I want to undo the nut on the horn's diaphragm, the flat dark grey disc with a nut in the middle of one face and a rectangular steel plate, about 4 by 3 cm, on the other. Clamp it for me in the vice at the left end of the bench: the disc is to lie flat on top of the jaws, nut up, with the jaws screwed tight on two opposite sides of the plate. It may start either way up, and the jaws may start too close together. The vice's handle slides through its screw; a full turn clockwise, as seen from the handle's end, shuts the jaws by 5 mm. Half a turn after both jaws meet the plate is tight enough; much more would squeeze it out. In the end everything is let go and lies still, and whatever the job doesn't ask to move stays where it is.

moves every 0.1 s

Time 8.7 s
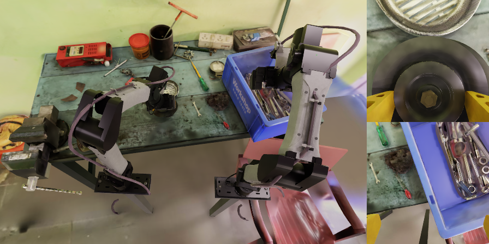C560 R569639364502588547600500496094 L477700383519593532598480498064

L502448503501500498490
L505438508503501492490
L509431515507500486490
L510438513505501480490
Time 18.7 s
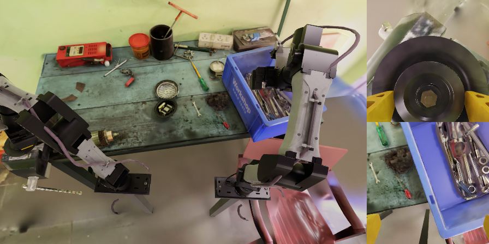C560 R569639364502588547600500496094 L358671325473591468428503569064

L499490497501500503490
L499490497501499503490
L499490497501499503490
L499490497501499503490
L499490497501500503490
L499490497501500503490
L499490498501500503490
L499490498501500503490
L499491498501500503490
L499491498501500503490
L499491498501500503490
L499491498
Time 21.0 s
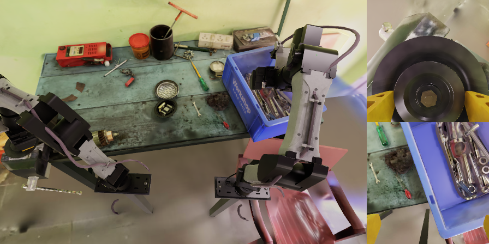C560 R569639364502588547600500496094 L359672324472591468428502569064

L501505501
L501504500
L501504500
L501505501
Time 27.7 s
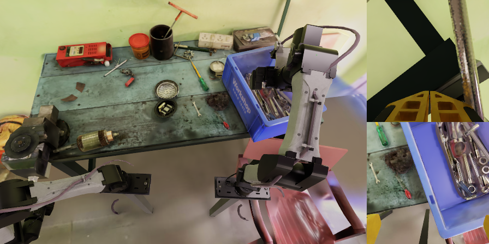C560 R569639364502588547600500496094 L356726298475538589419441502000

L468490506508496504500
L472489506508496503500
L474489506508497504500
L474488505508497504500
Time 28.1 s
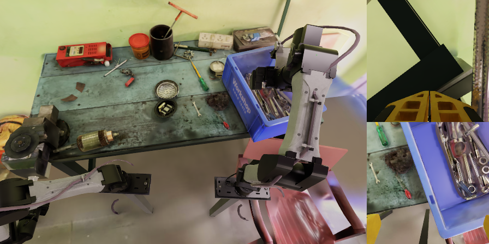C560 R569639364502588547600500496094 L352726298475539589419442503000

L473487504509496505500
L474486505509496505500
L474486505509496505500
L476486506509496504500
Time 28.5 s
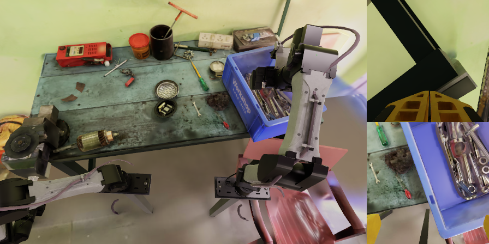C560 R569639364502588547600500496094 L349726297475539588419441503000

L479486506509496504500
L482487507510496504500
L483487507509497505500
L483487507509497506500
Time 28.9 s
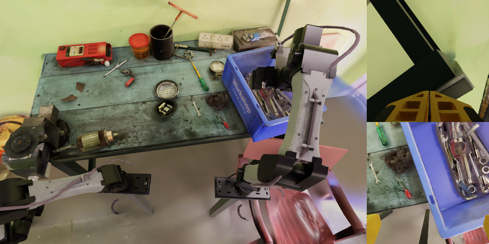C560 R569639364502588547600500496094 L348726297475540588418442503000

L483487507509497506500
L483487507509497506500
L483487507509497506500
L483487507509497506500
L485487507509497505500
L489488507509497504500
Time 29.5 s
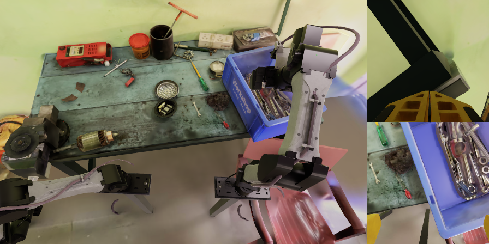C560 R569639364502588547600500496094 L346726297474538589419441502000

L490489506508497504500
L491489506508497504500
L492489506507498503500
L492489506507498503500
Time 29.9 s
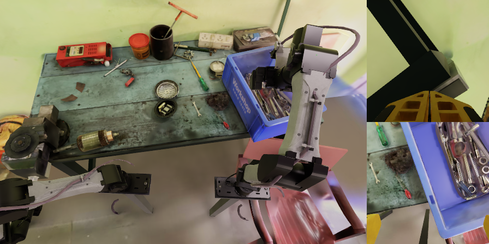C560 R569639364502588547600500496094 L346725297474537589419441501000

L474473504507498504500
L457456503507498504500
L452436502507497505500
L459422504507497505500
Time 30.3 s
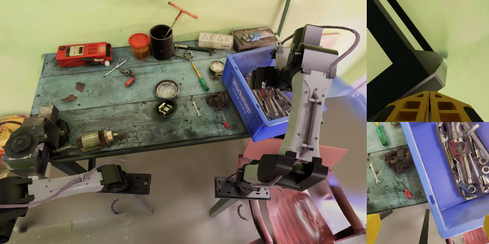C560 R569639364502588547600500496094 L337717296474538589418443501000

L483414507508497504500
L490427507506498508500
L498419508504499511500
L517422509505499510500
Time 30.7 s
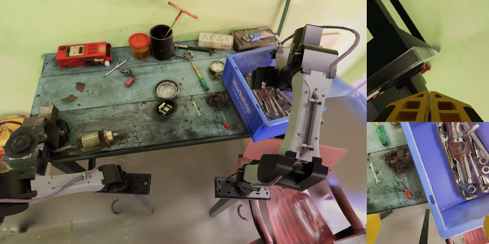C560 R569639364502588547600500496094 L337701296475537589415447498000

L533421510504499511500
L541436511503499512500
L544453512504499509500
L546467513506499505500
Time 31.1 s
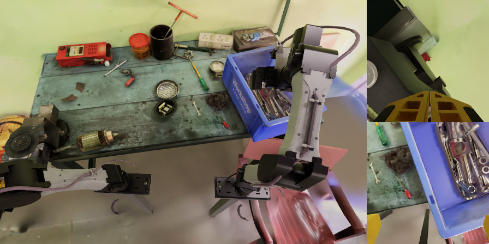C560 R569639364502588547600500496094 L347686296472536589420440499000

L536479512506499503500
L537491510504500503500
L541500508502500503500
L549505507
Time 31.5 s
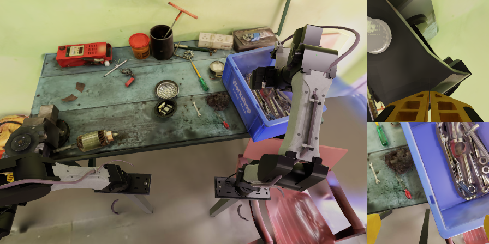C560 R569639364502588547600500496094 L358681300471531591421439495000

L541505504
L538512505
L539522505498502501500
L544531506498503499500
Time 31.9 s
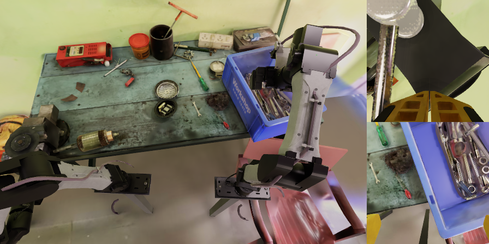C560 R569639364502588547600500496094 L368685301467527590423436491000

L539528506498503498500
L533535507497505497500
L529543507497505497500
L529550507498505495500
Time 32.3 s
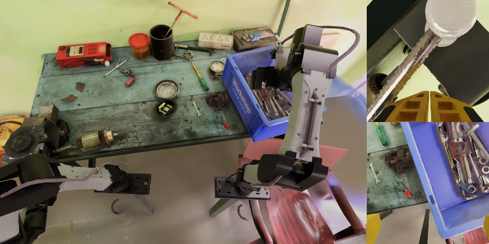C560 R569639364502588547600500496094 L373693301465528589426433492000

L528544507500505493500
L519544506500505493500
L507544505500504496500
L500547505500502497500
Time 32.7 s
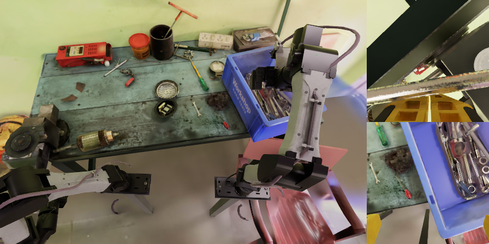C560 R569639364502588547600500496094 L376707302469531590423437495000

L500535504501501497500
L489526503502500497500
L477525500
L467527499
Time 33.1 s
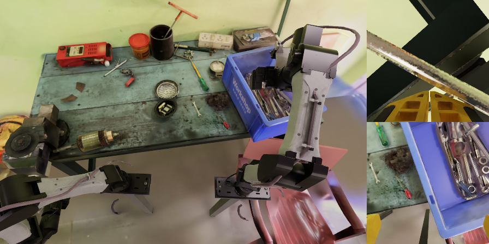C560 R569639364502588547600500496094 L373719302473533590421438499000

L472518499503498499500
L468509499504496499500
L461505497504496501500
L455507497504496500500
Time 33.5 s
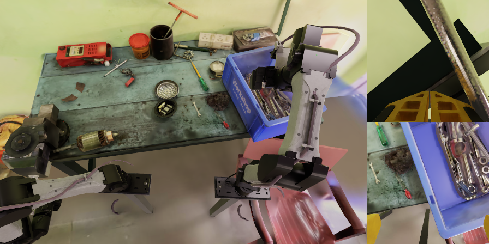C560 R569639364502588547600500496094 L362724301474535590421439501000

L464505498505496500500
L464497498506496500500
L461490498506496500500
L454486497505496501500
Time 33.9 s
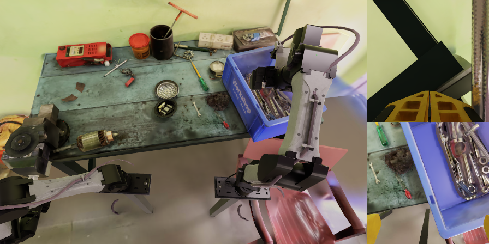C560 R569639364502588547600500496094 L352726300474536590421439501000

L463485499506496501500
L459469499507496500500
L453453500508496500500
L454434501507496503500
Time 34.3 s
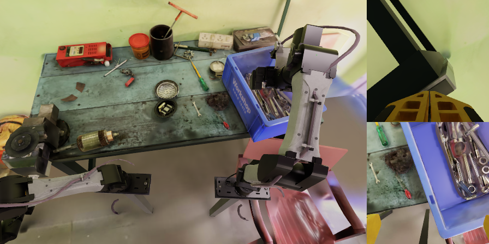C560 R569639364502588547600500496094 L339720297474538589419441501000

L461421503507497504500
L486411508508498504500
L489424508506499509500
L499417509504499512500
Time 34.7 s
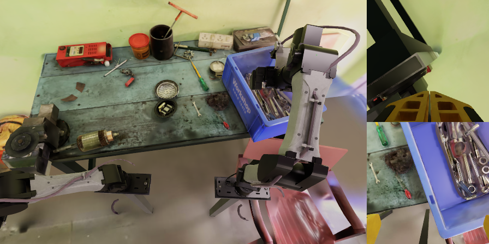C560 R569639364502588547600500496094 L336706297475537589415447498000

L518422511505499511500
L537421513505499511500
L544436513505500512500
L546453514506500509500
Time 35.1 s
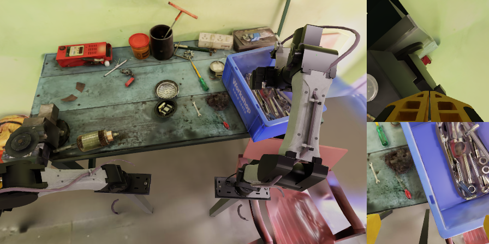C560 R569639364502588547600500496094 L346688297472537589420441500000

L546467516507499505500
L537477515506499503500
L539488514505500501500
L543499512503500501500
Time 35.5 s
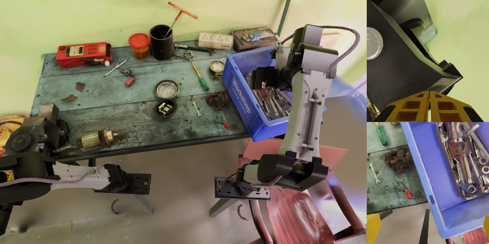C560 R569639364502588547600500496094 L356681301470531590421438495000

L550508510
L541507507
L538516504
L539526504498502501500
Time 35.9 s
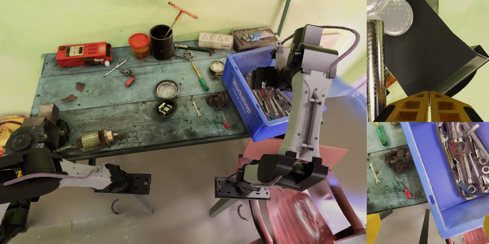C560 R569639364502588547600500496094 L366682303467527590424436491000

L543534505498503499500
L541534506496505496500
L535536506496506494500
L530538505495506494500
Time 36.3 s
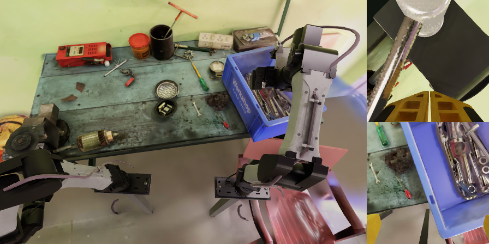C560 R569639364502588547600500496094 L371688304464525590427433489000

L528540505496506493500
L528539505497506491500
L527536506498506491500
L525532506497506492500
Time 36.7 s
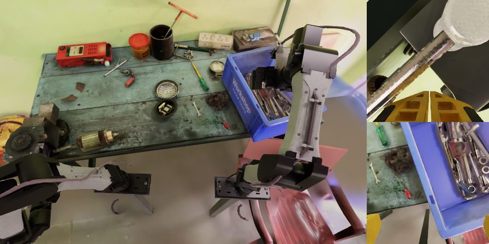C560 R569639364502588547600500496094 L373693304464526590426434490000

L523528505497506493500
L522525505498505493500
L520524505499504494500
L519524504499504495500
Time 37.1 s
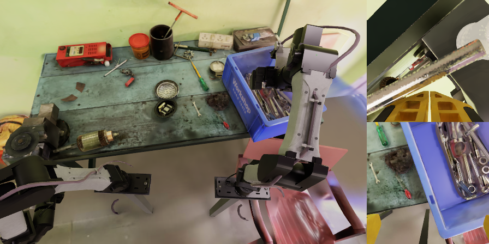C560 R569639364502588547600500496094 L376699305468529590423436493000

L517520504499503496500
L515516504499503497500
L513512503499502498500
L512511503
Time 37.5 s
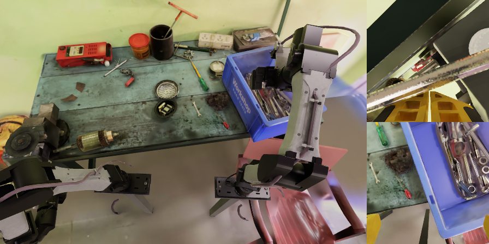C560 R569639364502588547600500496094 L377701305469530590422437494000

L512511503
L512510503
L512510503
L511510503
L511510503
L511509503
L511509503
L511509503
L511509503
L511509503
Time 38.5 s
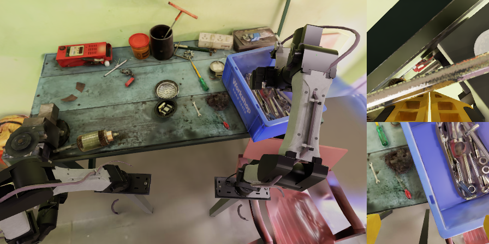C560 R569639364502588547600500496094 L378702305470530590422438495000

L509507502
L505505501
L502502500
hold
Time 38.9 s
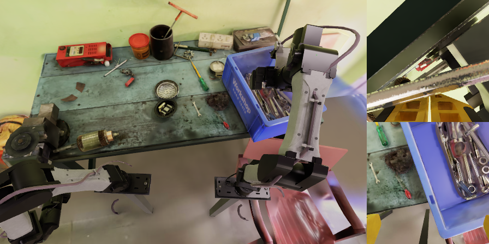C560 R569639364502588547600500496094 L380703306472531591421439496000

hold
hold
L501499492
L501498485
L501497476
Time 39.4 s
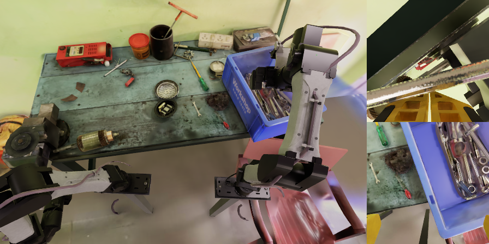C560 R569639364502588547600500496094 L381704303471530591420440494000

L498495474498501503500
L498496476498501504500
L499496480498502503500
L499496483498501502500
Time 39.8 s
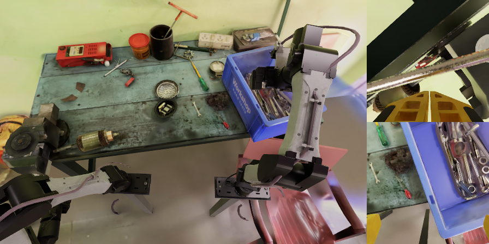C560 R569639364502588547600500496094 L381703297471530591421439494000

L499496487
L498496489
L498496490
L498496489
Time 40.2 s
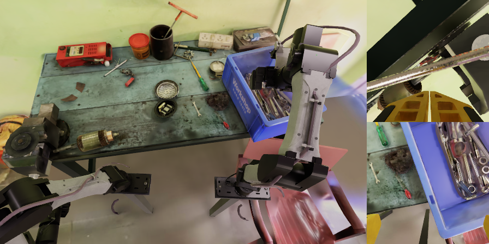C560 R569639364502588547600500496094 L382703293471531591421438496000

L498495488
L498495488
L498496491
L498496495
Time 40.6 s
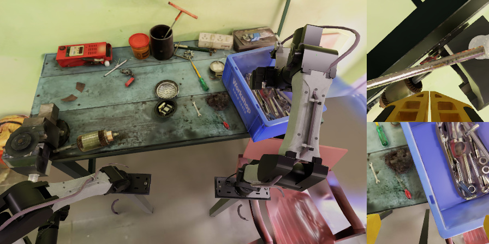C560 R569639364502588547600500496094 L382703291471531591422438496000

L497496497
L497496497
L497496497
L497495497
L497495497
L497495497
L497495497
L497495497
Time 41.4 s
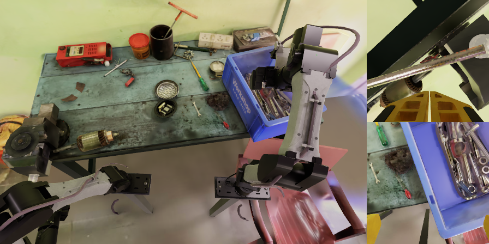C560 R569639364502588547600500496094 L382702291472531591422438496000

L497497497
L497498498
L498498499
L499498499
L499498499
L499498499
L499498499
L499499499
L498499499
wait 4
L499499500501500500540
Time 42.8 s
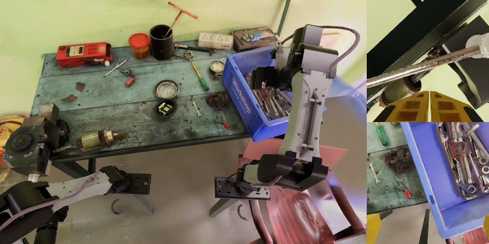C560 R569639364502588547600500496094 L382702290471531591422438496008

L499499500501500500540
L499500500500500500540
L500501501500500500540
L500501501500500500540
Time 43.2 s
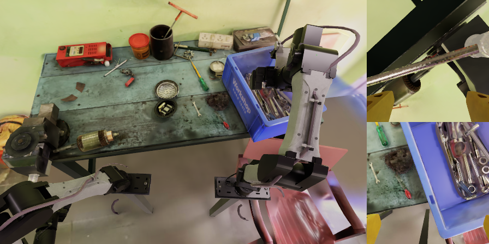C560 R569639364502588547600500496094 L381701290471531591422438496075

L500501501500500500526
L500501501500500500511
hold
hold
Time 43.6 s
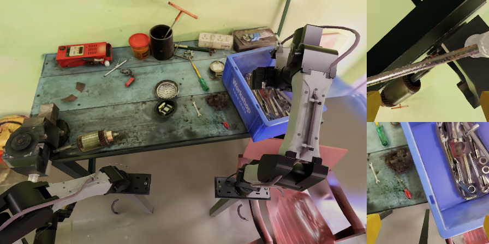C560 R569639364502588547600500496094 L381701290471531591422438496093

hold
hold
hold
hold
hold
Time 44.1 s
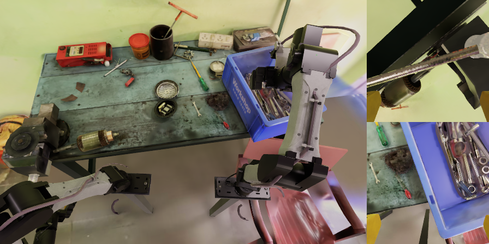C560 R569639364502588547600500496094 L381702290471531591422438496093

hold
hold
hold
hold
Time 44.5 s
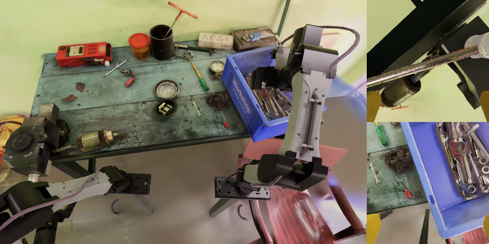C560 R569639364502588547600500496094 L381702290471531591422438496093

hold
hold
hold
hold
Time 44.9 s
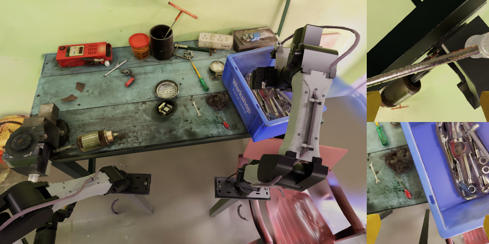C560 R569639364502588547600500496094 L381702290471531591422438496093

done
